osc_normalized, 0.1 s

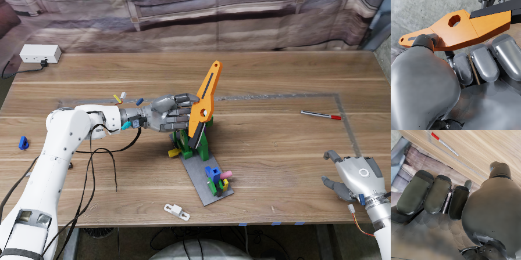R 422 -347 120, 58 5 -81, -81 12 -58, 44, tips -46 -134 237, -44 -190 237, -14 -141 137, 7 -140 130, 21 -146 122. L 549 4 270, -28 -83 49, 22 -55 -81, 13, tips -55 158 216, -56 179 216, -25 149 131, -6 151 126, 10 156 118. Camera 37 28 877, 57 -1 -82, -3 -100 0

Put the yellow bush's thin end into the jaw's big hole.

[0.010, -0.050, -0.033, 0.055, 0.078, -0.015, 0.01, 0.000, 0.000, 0.000, 0.000, 0.000, 0.000, 0.000, 0.000, 0.000, 0.000, 0.000, 0.000, 0.000, 0.000, 0.000, 0.011, -0.001, -0.020, 0.075, 0.008, 0.050, 1.00, 0.000, 0.000, 0.000, 0.000, 0.000, 0.000, 0.000, 0.000, 0.000, 0.000, 0.000, 0.000, 0.000, 0.000, 0.000]
